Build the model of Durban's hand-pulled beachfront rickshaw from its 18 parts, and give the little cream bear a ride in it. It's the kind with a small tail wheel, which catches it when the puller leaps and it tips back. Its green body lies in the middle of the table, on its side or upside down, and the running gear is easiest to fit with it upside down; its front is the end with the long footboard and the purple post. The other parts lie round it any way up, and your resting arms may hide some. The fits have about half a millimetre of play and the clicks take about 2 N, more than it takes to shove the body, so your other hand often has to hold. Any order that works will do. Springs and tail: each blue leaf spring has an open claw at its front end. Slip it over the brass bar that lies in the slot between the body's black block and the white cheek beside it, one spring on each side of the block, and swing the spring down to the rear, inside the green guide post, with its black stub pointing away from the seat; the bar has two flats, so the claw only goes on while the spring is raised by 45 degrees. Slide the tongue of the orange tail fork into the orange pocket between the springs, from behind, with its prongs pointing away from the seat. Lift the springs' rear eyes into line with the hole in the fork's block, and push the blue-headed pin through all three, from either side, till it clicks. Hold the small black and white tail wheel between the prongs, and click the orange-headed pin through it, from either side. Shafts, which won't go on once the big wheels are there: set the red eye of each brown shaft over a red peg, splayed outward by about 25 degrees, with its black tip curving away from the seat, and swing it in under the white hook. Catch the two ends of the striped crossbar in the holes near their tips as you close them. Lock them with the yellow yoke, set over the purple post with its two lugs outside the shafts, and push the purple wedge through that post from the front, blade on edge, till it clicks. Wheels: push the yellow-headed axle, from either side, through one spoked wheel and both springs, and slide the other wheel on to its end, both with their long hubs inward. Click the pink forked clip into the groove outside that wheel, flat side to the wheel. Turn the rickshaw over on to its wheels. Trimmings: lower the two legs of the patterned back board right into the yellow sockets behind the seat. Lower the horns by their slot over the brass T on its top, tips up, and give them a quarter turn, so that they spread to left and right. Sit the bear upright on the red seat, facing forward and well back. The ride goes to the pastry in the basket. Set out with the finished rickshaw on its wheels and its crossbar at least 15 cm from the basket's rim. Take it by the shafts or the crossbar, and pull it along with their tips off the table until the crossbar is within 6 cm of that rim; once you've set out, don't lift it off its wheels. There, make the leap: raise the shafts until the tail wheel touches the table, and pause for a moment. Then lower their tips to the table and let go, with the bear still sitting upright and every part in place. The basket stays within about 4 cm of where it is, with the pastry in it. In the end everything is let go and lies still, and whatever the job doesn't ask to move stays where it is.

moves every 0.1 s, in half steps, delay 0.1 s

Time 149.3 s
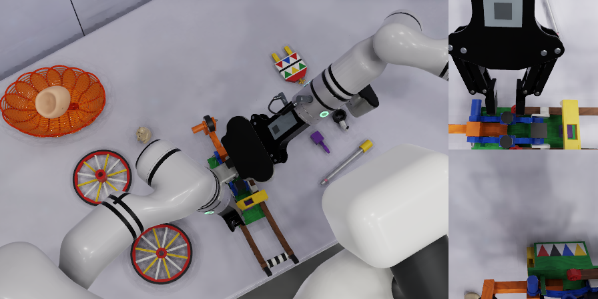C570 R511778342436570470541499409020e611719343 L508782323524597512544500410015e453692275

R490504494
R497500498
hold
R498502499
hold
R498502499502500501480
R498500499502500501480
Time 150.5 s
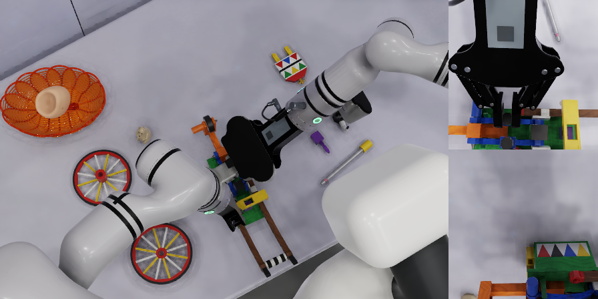C570 R509780341435570470541499409010e609719343 L509781323524596512544500410015e453692275

hold
hold
hold
hold
L499502502
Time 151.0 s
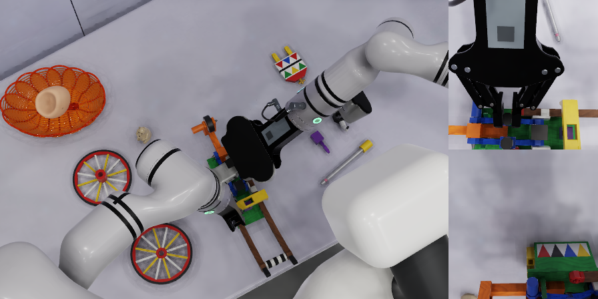C570 R509780341435570470541499409011e610719343 L509782323524596512544500410015e453692275

L497502501500504500490
L498504499
L498504499
L497508501
L497512498
L498516496
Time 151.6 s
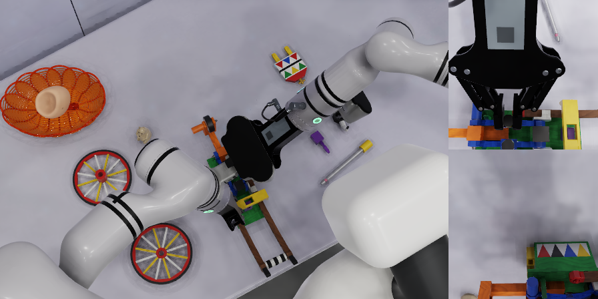C570 R509780341435570470541499409011e610719343 L509782324524596511543500410015e453692275

L498518496
L497520498
L498520499
L497516498
L497516498
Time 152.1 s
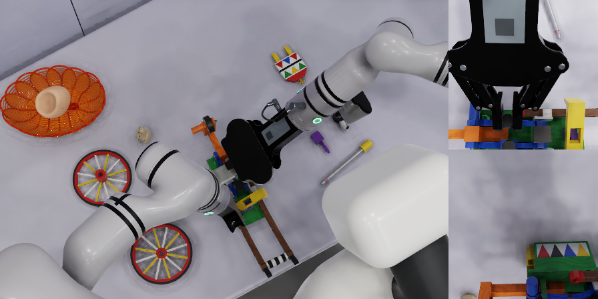C570 R509780341435570470542499409011e610719343 L509785324524596511543500410016e453694275

L497516498
L495518497
L494514494
L494512494
L495512497
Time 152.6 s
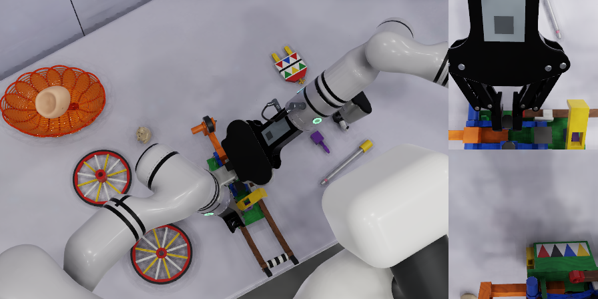C570 R509780341435570470542499409011e610719343 L509786324525596512543500410015e454694275

L495512497
L493512496
L495512497
L495512497
L493512496
L493512496
L495512497
L495512497
L493512496
L493512496
L496506495
L495500493500498504490
L495490493
L496480495
L496478500
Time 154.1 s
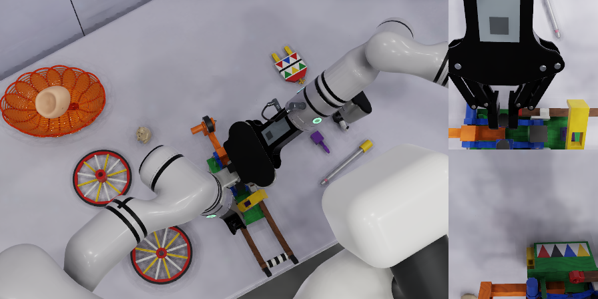C570 R509780341435570470541499409010e610719343 L509784323523597512544500410015e453694275

L496480500
L495490497
L496498500
hold
hold
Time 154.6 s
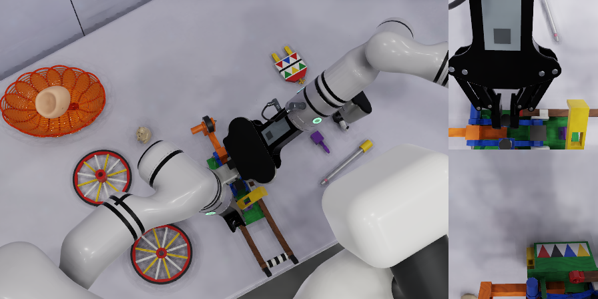C570 R509780341435570470541499409011e610719343 L509781323523597512544501410015e452691275

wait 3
R500498500500500500514 L475486499502498508490
R500498500500500500510 L453472498504494516490
R507492504500500500508 L439462502509494521490
R514484508 L436458502508494523490
R523474511 L446466501505494519490
R530468513 L459474504505496515490
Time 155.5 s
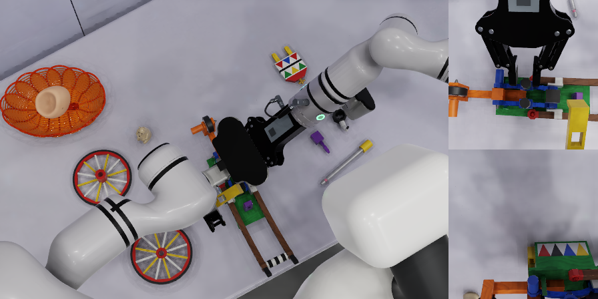C570 R510778342435570470542500409019e611718344 L497774323508598516548511413015e450685275

R519478504516482509500 L478486501503498506490
R503488495534464517500 L492494502
R495488485550446525500
R491484483563434532500
R491484483567432532500
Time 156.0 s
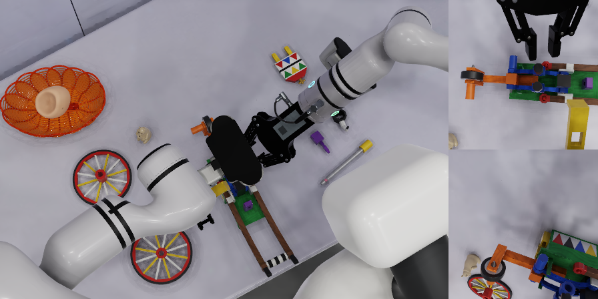C570 R513773342435570470561525425019e615716345 L493772323503598518548514414015e449683274

R491484483567432532500
R491486483569430533506
R491486483569430533506e503500499
R491484483568432530500e503500499
R490484481568432530500
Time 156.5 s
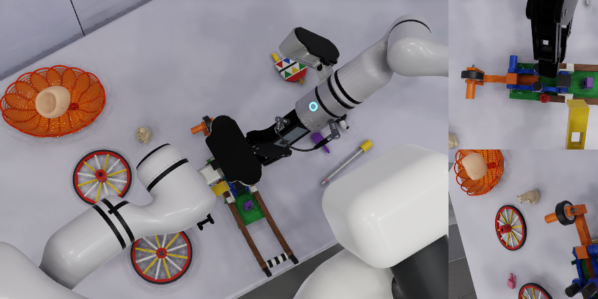C570 R510769337433568471568572514024e616714346 L493772323503598518548514414015e449683274

R490484481568432530500
R491484483567432532500
R491484483570430531500
R489482482570432531500
R489482482570432531500e499492509
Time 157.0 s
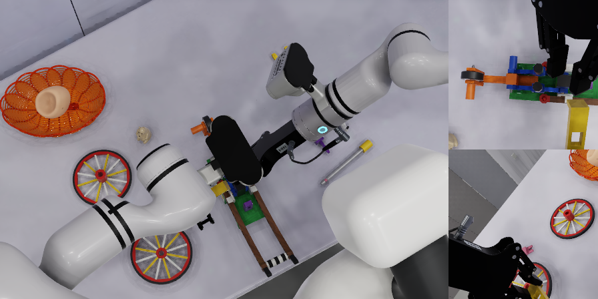C570 R508766332432568471514550585025e617712349 L493772323503598518548514414015e449683274

R491484483570434531500e499492509
R491486483561442526500
R493486484554450522500
R494490490541462517500
R497492494528472512500
